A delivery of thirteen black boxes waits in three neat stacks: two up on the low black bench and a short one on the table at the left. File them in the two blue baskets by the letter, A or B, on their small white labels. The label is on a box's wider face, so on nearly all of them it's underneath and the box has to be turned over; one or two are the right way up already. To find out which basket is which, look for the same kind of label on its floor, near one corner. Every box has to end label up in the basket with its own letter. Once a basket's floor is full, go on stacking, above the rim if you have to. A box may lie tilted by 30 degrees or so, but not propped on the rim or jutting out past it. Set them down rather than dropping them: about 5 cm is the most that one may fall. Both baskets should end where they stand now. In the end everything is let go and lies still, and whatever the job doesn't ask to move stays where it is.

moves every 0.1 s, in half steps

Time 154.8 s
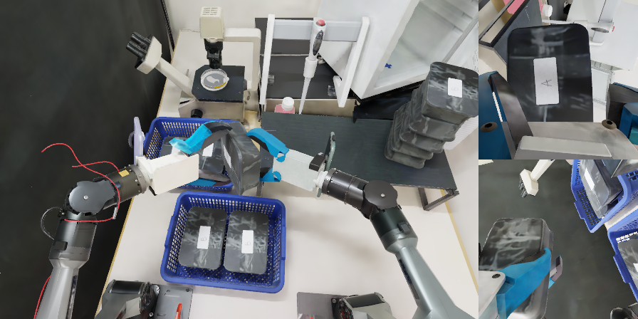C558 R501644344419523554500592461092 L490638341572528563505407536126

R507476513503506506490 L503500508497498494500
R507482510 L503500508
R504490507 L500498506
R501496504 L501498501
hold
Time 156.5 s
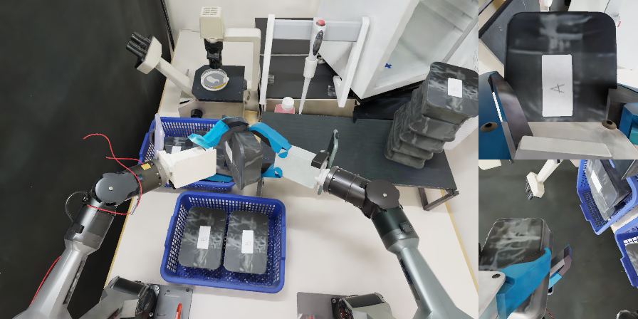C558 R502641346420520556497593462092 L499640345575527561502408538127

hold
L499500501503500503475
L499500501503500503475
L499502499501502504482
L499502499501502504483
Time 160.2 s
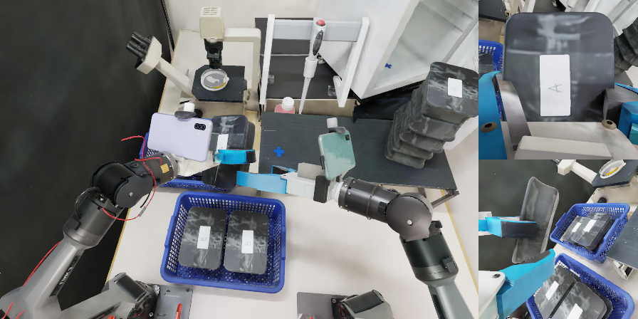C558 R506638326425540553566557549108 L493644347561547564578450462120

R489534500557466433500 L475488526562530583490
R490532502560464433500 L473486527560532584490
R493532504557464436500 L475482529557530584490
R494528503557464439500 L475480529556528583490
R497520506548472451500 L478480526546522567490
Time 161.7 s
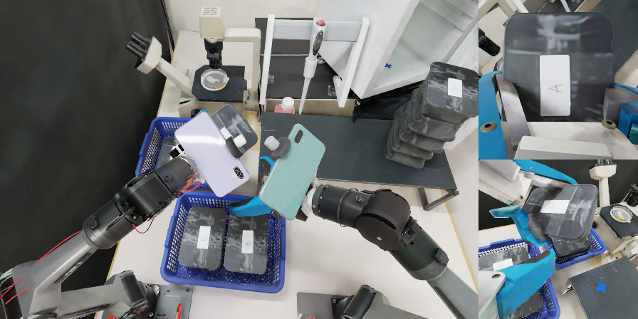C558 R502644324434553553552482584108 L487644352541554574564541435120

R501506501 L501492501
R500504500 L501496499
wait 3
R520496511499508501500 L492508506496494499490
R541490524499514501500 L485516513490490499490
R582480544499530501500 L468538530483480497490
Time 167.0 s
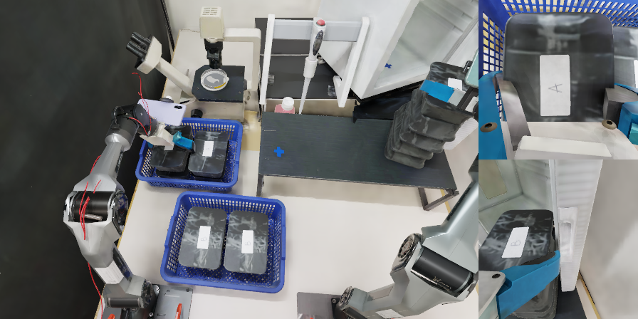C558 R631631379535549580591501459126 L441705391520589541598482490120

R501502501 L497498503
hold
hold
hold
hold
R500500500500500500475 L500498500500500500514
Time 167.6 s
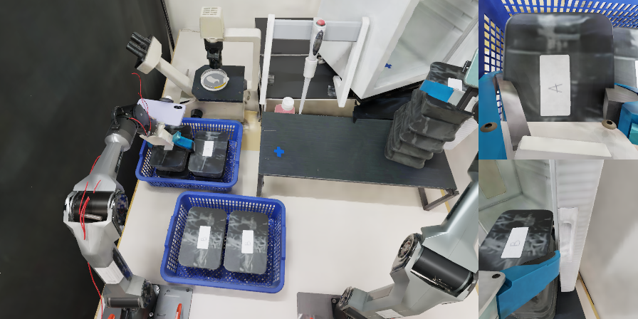C558 R632631379535548580591501459123 L441705391520589541598483490120

R500500500500500500475 L500498500500500500509
R499504499499500501482 L500498500500500500507
R499504499500500500482
R499504499500500500482
R499504499
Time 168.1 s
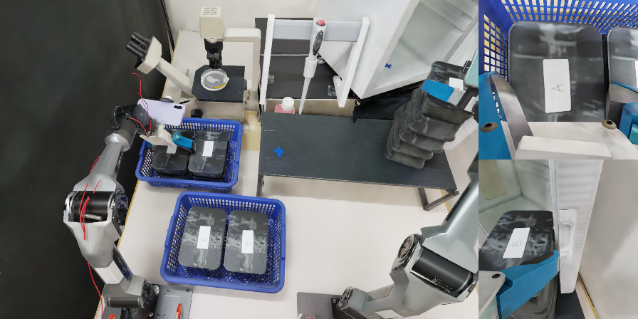C558 R632631379535548580591501459120 L441705391520589541598483490127

R499504499
R499504499
hold
hold
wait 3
R499492499 L501490499
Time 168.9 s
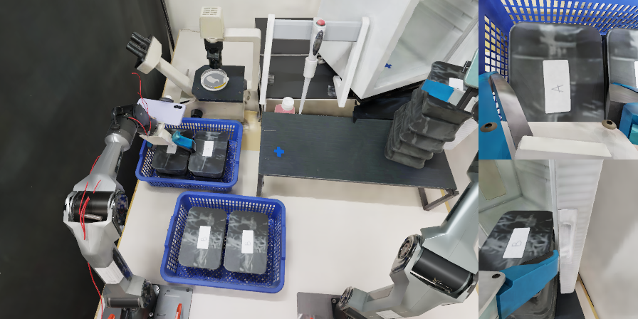C558 R632631379536547580591501459120 L441705391520589541598483489127

R497482497 L501480499
R460458492499490493490 L500436489509504508500
R424434489500480483490 L497398477517510517500
R380436486498464473490 L491368466529516528500
R353440482498452465490 L490354459537522536500
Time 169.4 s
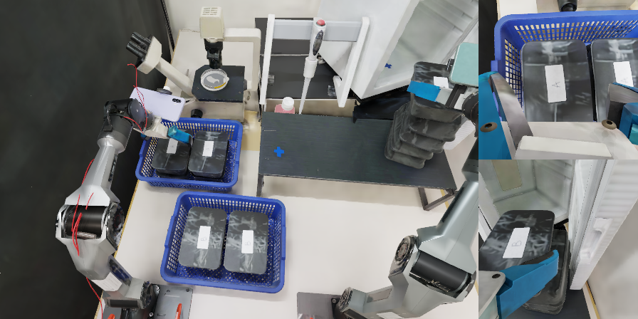C558 R622629378530551581595495468120 L440690389516586548598491484127

R341448476501446459490 L488362446541524541500
R341466473500444458490 L488374438543526545500
R344480470500440458490 L499386432543530548500
R350484468501438456490 L512390428543532550500
R351488463504436456490 L536412426537534548500
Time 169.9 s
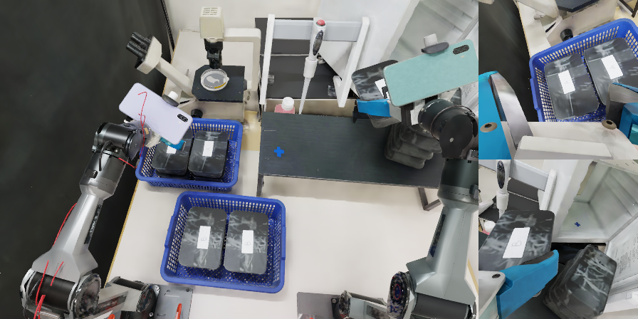C558 R585626372505550586593465515120 L442660374505569572589530466127

R351488463507432459490 L553434429530534544500
R350486465511428460490 L572458438523532537500
R348486469514426460490 L579474443519528532500
R348484472519424463490 L580474444523528528500
R348484472522422466490 L581468445527530524500
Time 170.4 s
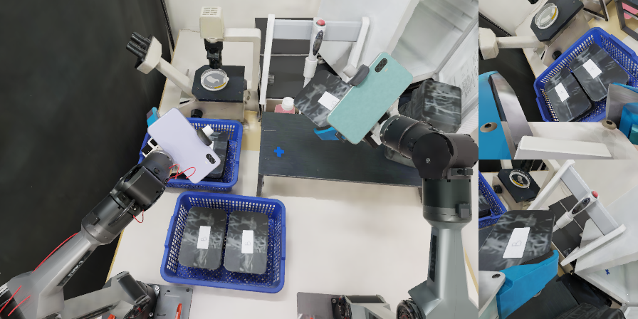C558 R554630365473551582560443556120 L459651361510557582569555453127

R348484466527422467490 L580454441534538519500
R350480462529424470490 L579446437538546518500
R351480458534424471490 L577446436543548519500
R355480456537426474490 L579450434544548521500
R357480458541426476490 L579452437547544518500
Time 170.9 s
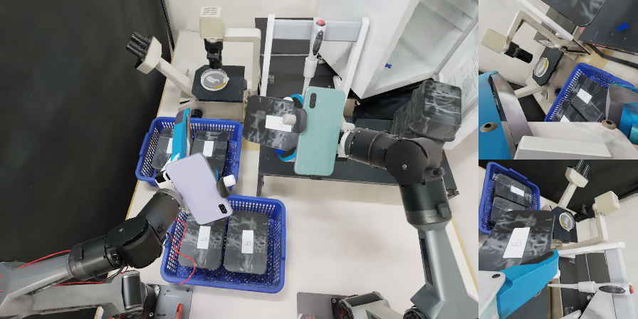C558 R524634356443551564510427567120 L477641346534537587544575451127

R357480460544426478490 L580450438548542516500
R360482460544430481490 L563460461540532511500
R362486463542432483490 L547472484530522507500
R395482467535450490490 L525484497518512504500
R426474470527466495490 L517490497511506503500
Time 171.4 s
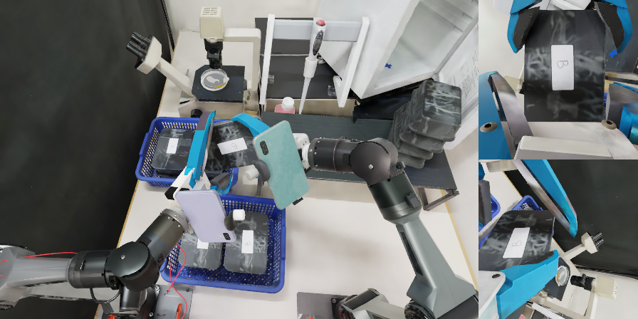C558 R498637345424550542469416545120 L488635340549522585531586460127

R459466485520484503490 L508494500507502501500
R480466500514494506490 L504496501507502501500
R492466509511500506490 L504498501506502503500
R494466511510502507490 L506498500506502503500
R496466510510502507490 L504496499
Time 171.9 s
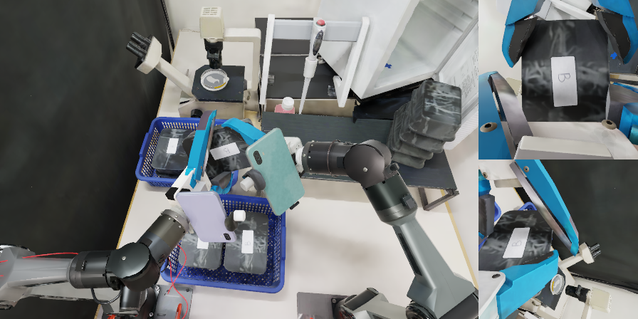C558 R495636343423550540466415540120 L488635340549520585531587462127

R497466511510502507490
R497472509509502506490
R497476503504500504490
R497482500
R499488499
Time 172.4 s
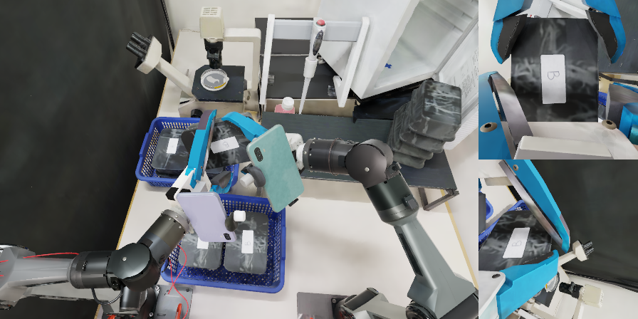C558 R494633345422546542469413538120 L488635340549519585531588462127

R497498497
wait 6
R501504493
R503504486
R501500476
R501498470497498500490
R503498472
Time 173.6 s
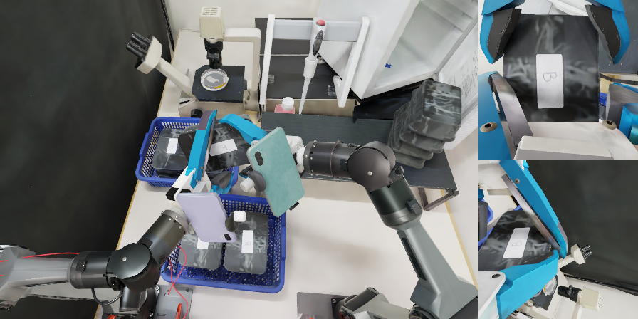C558 R493631342421545541469412537120 L488635340549519585530587462127

R507502479
R507502482
R505502483
R505502483
R505502483
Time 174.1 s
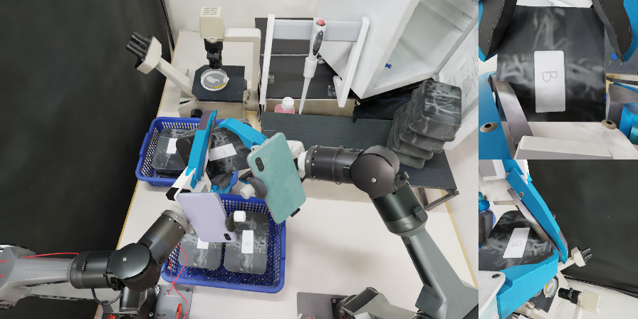C558 R493630338420545540469413537119 L488635340549519585530587462127

R507504490
R508504494
R508504497
R508504500
R508506500
R508504500
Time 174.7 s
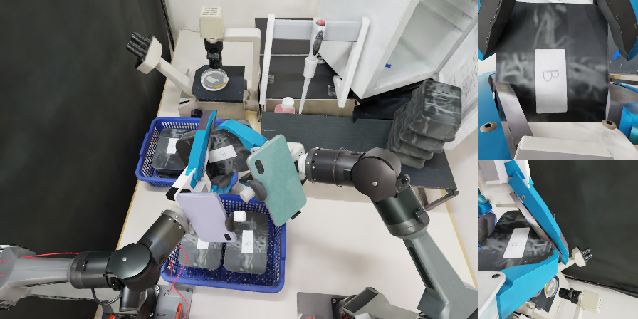C558 R493630337421546540469413538119 L488635340549519585530588462127

R507504499
R504506501
R503506500
R500504500
hold
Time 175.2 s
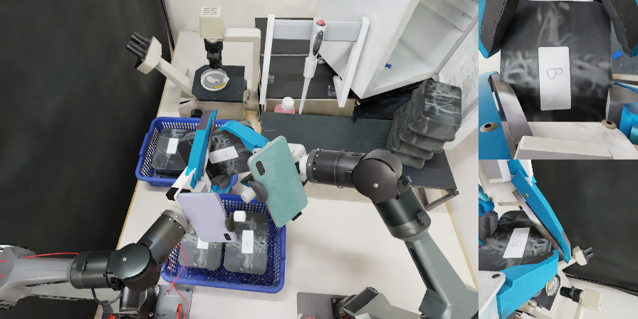C558 R494630337421546541468413538119 L488635340549519585530588462127

hold
hold
L500500500500500500475
L500500500500500500475
L500500500500500500484
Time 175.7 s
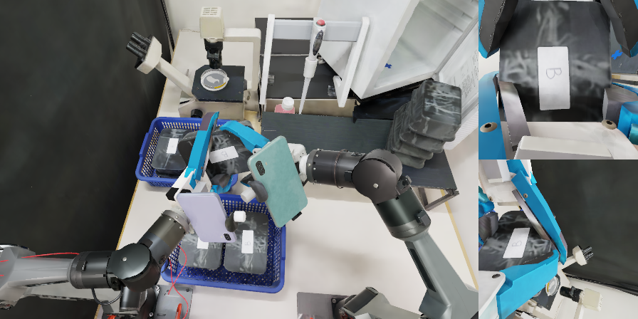C558 R494630337421546541469413538119 L488635340549519585530587462118

L500500500500500500484
L500500500500500500484
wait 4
R500500500500500500514
R500500500500500500508
R500500500500500500506
hold
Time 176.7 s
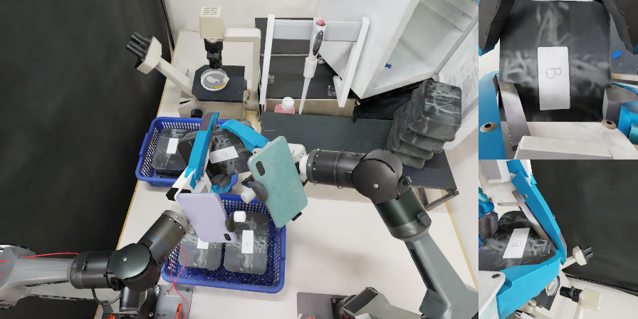C558 R494630337421546541469413538126 L488635340549520585530587462118

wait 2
R510494487497504500500
R517486474496508501500
R564482495487528507500 L500504494496500499490
R606480520479548513500 L498508487490500499490
R636488547472564517500 L497534480473500496490
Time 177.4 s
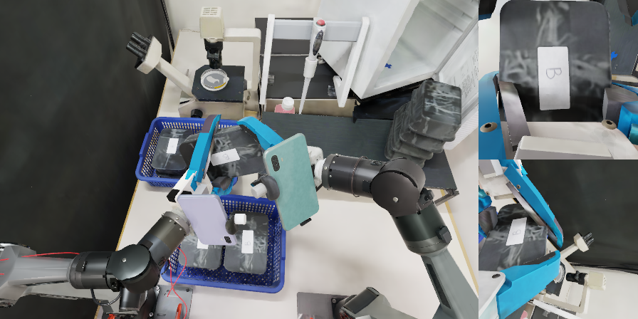C558 R504627336426545551481415549126 L489636339550522583531586459118

R648498561469572523500 L496556476459498493490
R652502562469576526500 L497578469445496491490
R652506559471576527500 L498590462438496489490
R652512554473576530500 L495596456435492492490
R655512551475576531500 L498600451433492494490
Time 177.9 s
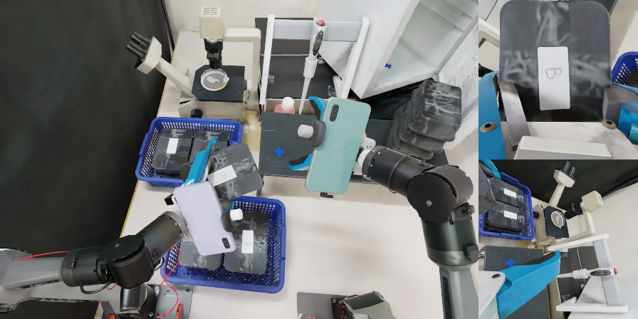C558 R535625349452545575528427562126 L487653331550549571539561431118

R656510549476576533500 L502600446435490495490
R659512549479576533500 L505602443433488496490
R659512552481576534500 L509598442435486495490
R660516556482574536500 L509594439435484495490
R665520558483574537500 L509594436433482496490
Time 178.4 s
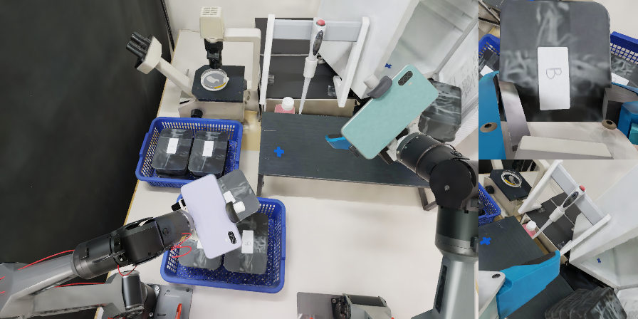C558 R567626359485547587573446542126 L487674320544576547549524416118

R665522555486572537500 L511592435434482499490
R666520551489572540500 L509584450448486505490
R667520546492572540500 L508574463460492509490
R667520541498570542500 L505552480476496507490
R669520537499570544500 L501534487486498506490
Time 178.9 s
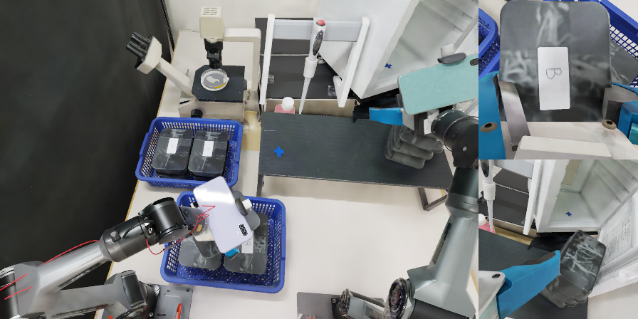C558 R599629369515552584596472501126 L487689313537589527556502417118

R667520532503568545500 L503518491492498503490
R666520531508566544500 L503510494
R633522521506554537500 L503506494
R605520516507542530500 L503506494
R562512508503524517500 L503506494
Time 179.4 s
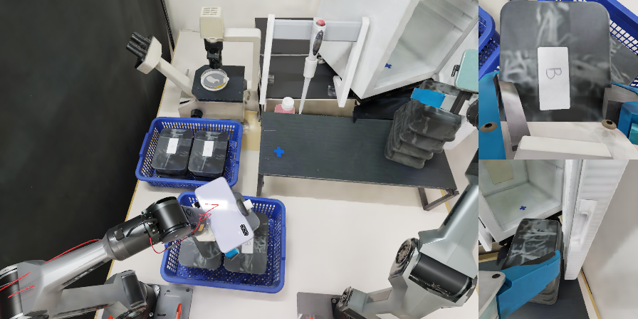C558 R626632374533554577593497463126 L487690313536590526556502417118

R534508502503514508500 L503506494
R517504500500506503500 L503504494
R510506498 L503502497
R510506498
R510506498
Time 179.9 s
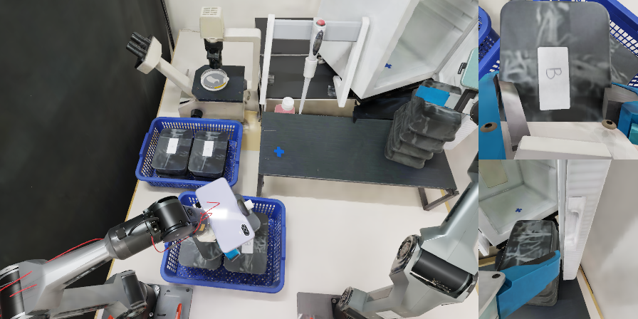C558 R628632375534554577592499460126 L488691312535590524556500417118

R510506498
R508506500
R506504500
hold
hold
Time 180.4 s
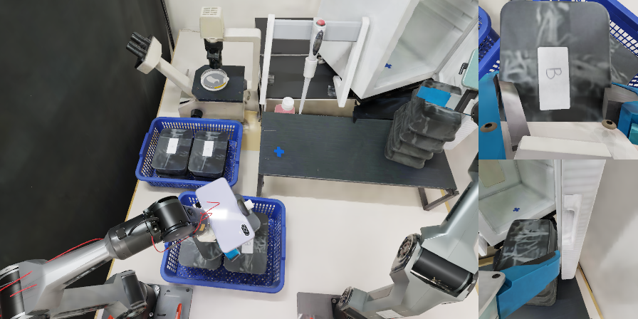C558 R629633374534555576591499459126 L488691312535590524556500417118

hold
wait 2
R509514514499498501483 L500510500
R520528528499498501483 L500522500
R527544541497496500491 L500532500
R527548552 L501536501
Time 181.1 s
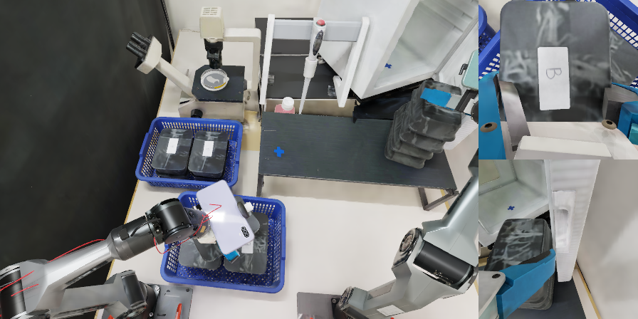C558 R632636377535556575591499459109 L487693312535591524556500417118

R520542548 L503530503
R512538539 L503524503
R503524525 L503514503
R496510516 L503506503
R492504511
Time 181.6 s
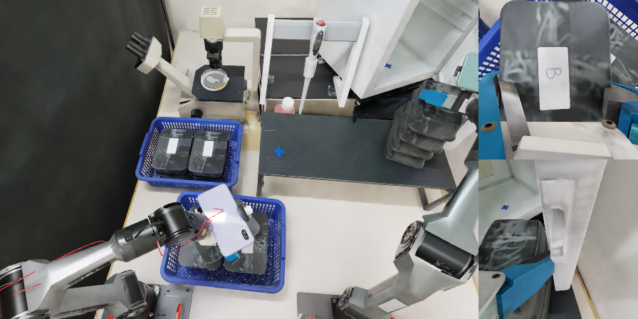C558 R636643383534556575591499459109 L488698312535591524556500417118

R492504509
R492504509
R492504509
R492504506
R493504504
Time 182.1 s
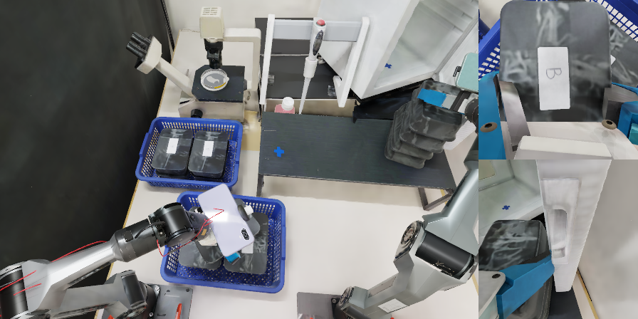C558 R636643384534556576592499460109 L488698312536590524556500417118

R494502503
R496498501
hold
R499498501500500500469 L500500500500502500514
R500500500500500500469 L500500500500500500510
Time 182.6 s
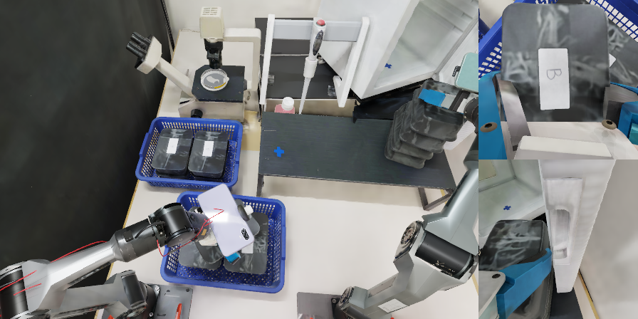C558 R636643384533556576592499460095 L488698312536590524556500417123

R501500499500500500483 L500500500500502500508
R500504497499500501485
R499504499499500501485
R499504499499498501486
R499504499
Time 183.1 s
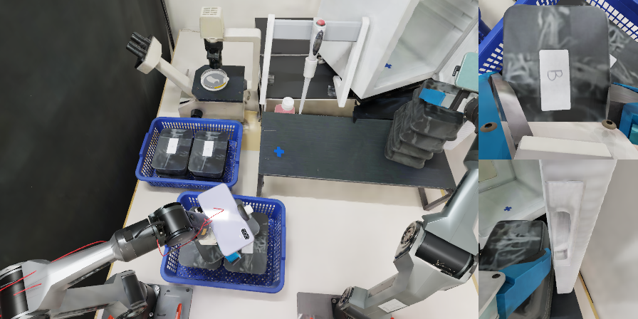C558 R635643384533555576592499461093 L488698313536590524556500417127

R499504499
R501504496
R503504497
R503504497
R503502497
R503502497
R503502497
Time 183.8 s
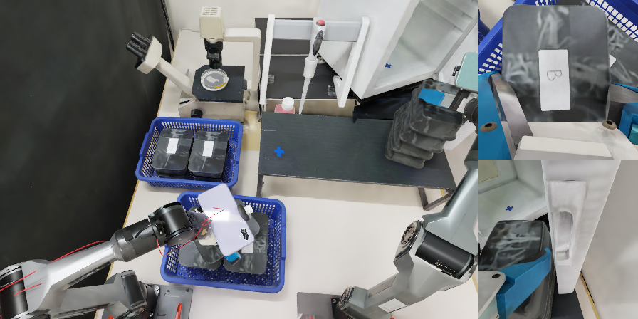C558 R635643384532555577592500461093 L488698312536590524556500417127

hold
hold
hold
R500490500 L499496499
R499480499 L499490499
R456456496506496506490 L494464506501494496500
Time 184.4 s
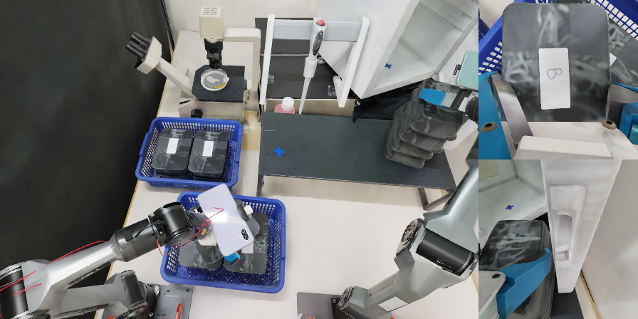C558 R635642384532557576592500462093 L488698312535590524556500417127

R415432492514490511490 L494436511503490491500
R367430493520484520490 L483418531501472482500
R329428497526478525490 L472412546500458475500
R312440495526474531490 L462422553497446469500
R312452492523474534490 L460428553495444468500
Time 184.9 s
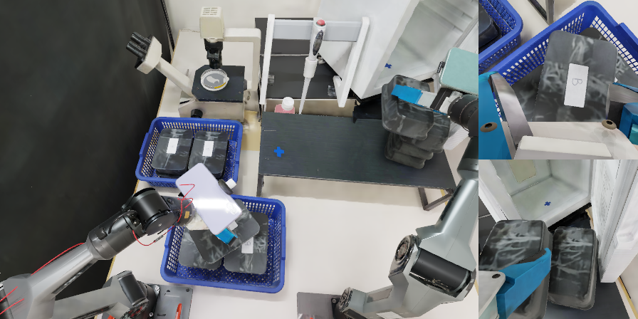C558 R608637381512556582595516475093 L482683320540585533573492433127

R319458485522476538490 L464434548494442463500
R323460481522478541490 L468436544491444460500
R324462471519482546490 L483436540490444453500
R329466463516482549490 L498434534488448449500
R331472458510486558490 L519432530487452442500
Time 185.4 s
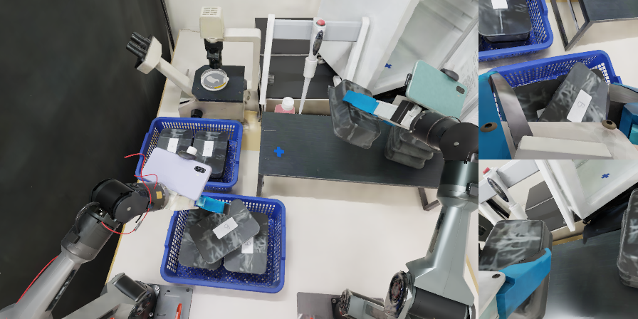C558 R572637374483552584589545490093 L476673328547576544588465467127

R335480454503488565490 L534426528487456436500
R341486453495492574490 L543422528485458432500
R345492455488492578490 L544420526482458432500
R348490455484494582490 L536422527480458432500
R350488453481494582490 L527424527477458432500
